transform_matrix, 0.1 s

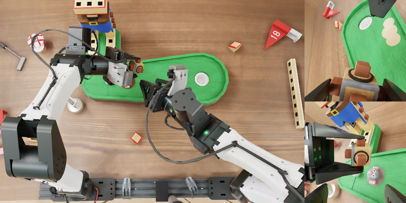R 299 30 194, 73 59 -36, 30 -74 -60, 59. L 364 79 165, 17 -86 -49, -78 18 -60, 54. Camera 32 22 907, 28 1 -96, -1 -100 -1
right matrix: 0.619 0.301 0.726 0.299 -0.332 -0.737 0.589 0.030 0.712 -0.605 -0.356 0.194; gripper: 0.059
left matrix: -0.601 -0.780 0.172 0.364 -0.482 0.182 -0.857 0.079 0.637 -0.599 -0.485 0.165; gripper: 0.054

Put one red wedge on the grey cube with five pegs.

right matrix: 0.618 0.298 0.727 0.314 -0.345 -0.729 0.591 0.042 0.706 -0.616 -0.348 0.190
left matrix: -0.595 -0.789 0.155 0.361 -0.459 0.175 -0.871 0.077 0.660 -0.589 -0.466 0.164; gripper: 0.041
